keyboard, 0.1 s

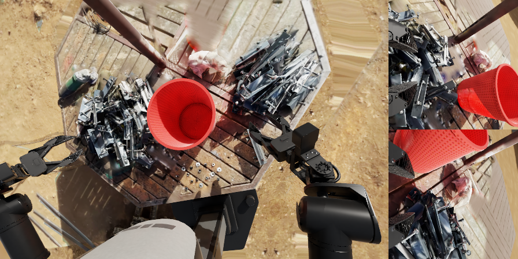R 66 657 70, -47 60 65, 87 22 44, 59. L -613 566 -16, 55 67 50, 47 25 -85, 51. Camera 850, -24 97 6, 97 25 0

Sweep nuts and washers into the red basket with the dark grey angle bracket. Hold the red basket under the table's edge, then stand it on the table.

R> d3 f3 s7 k1 j1 x1 L> d12 r2 w4 e4 j1 x1
